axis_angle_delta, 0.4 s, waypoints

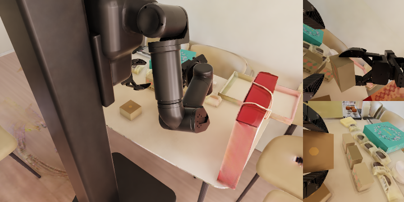R 327 -60 202, 35 58 -74, -12 -75 -65, 86. L 275 36 236, 87 -46 -17, -45 -59 -67, 103. Camera -519 -587 905, 61 47 -65, 61 -79 0

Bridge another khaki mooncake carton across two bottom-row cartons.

right position: -0.1 -1.0 0.4; rotation: 0.38 0.72 -0.58 6.2; gripper: 8.3
left position: -2.1 -4.2 -1.3; rotation: -0.42 -0.89 0.17 6.5; gripper: 10.2
